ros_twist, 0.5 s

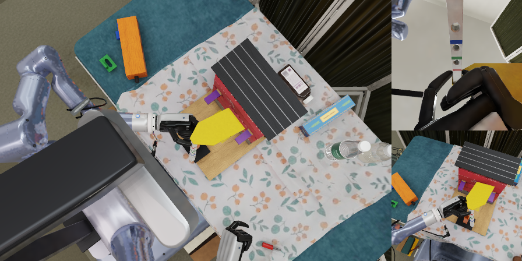R 268 -318 148, 66 -12 -74, 45 86 26, 34, tips -36 66 129, -36 122 136, -33 84 80, -50 84 71, -68 90 65. L 301 -2 273, 2 -75 66, 96 -17 -22, 13, tips 45 73 127, 49 111 133, 39 83 80, 54 85 69, 70 91 59. Camera 247 -77 1108, 10 12 -99, 78 -62 0

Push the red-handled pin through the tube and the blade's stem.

right_twist: {linear: {x: 0.021, y: -0.094, z: -0.081}, angular: {x: -0.18, y: 0.14, z: -0.42}}
right_gripper: {position: 0.040}
right_thumb: {thumb_x: 0.000, thumb_y: 0.000, thumb_z: 0.000}
right_index: {index_x: 0.000, index_y: 0.000, index_z: 0.000}
right_middle: {middle_x: 0.000, middle_y: 0.000, middle_z: 0.000}
right_ring: {ring_x: 0.000, ring_y: 0.000, ring_z: 0.000}
right_little: {little_x: 0.000, little_y: 0.000, little_z: 0.000}
left_twist: {linear: {x: 0.008, y: 0.015, z: -0.014}, angular: {x: 0.36, y: -0.33, z: 0.13}}
left_gripper: {position: 0.000}
left_thumb: {thumb_x: 0.000, thumb_y: 0.000, thumb_z: 0.000}
left_index: {index_x: 0.000, index_y: 0.000, index_z: 0.000}
left_middle: {middle_x: 0.000, middle_y: 0.000, middle_z: 0.000}
left_ring: {ring_x: 0.000, ring_y: 0.000, ring_z: 0.000}
left_little: {little_x: 0.000, little_y: 0.000, little_z: 0.000}
